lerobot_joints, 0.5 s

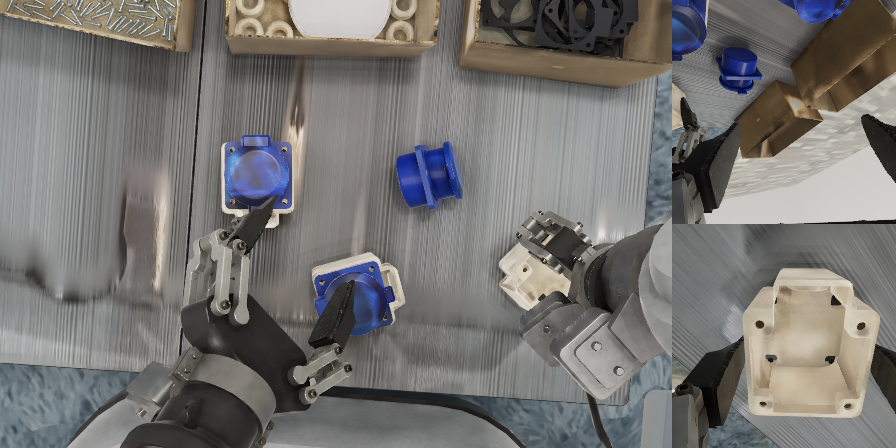R joints -12 68 -104 62 -6 -8 -24, 276 -193 33, 0 0 -100, 62 79 0, 76. L joints 32 -55 82 -97 130 -9 57, 279 31 202, 64 -29 -72, 65 71 29, 77. Camera 310 37 712, -3 -4 -100, 12 -99 4
{"right_j1.pos": -11.7, "right_j2.pos": 67.6, "right_j3.pos": -104.5, "right_j4.pos": 61.7, "right_j5.pos": -5.8, "right_j6.pos": -8.1, "right_j7.pos": -24.0, "right_grip.pos": 75, "left_j1.pos": 32.3, "left_j2.pos": -55.3, "left_j3.pos": 81.6, "left_j4.pos": -97.2, "left_j5.pos": 129.7, "left_j6.pos": -9.3, "left_j7.pos": 56.5, "left_grip.pos": 76}

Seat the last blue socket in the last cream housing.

{"right_j1.pos": -9.8, "right_j2.pos": 66.2, "right_j3.pos": -104.8, "right_j4.pos": 65.5, "right_j5.pos": -6.1, "right_j6.pos": -9.6, "right_j7.pos": -24.9, "right_grip.pos": 76, "left_j1.pos": 32.3, "left_j2.pos": -55.3, "left_j3.pos": 81.6, "left_j4.pos": -97.2, "left_j5.pos": 129.7, "left_j6.pos": -9.3, "left_j7.pos": 56.5, "left_grip.pos": 77}
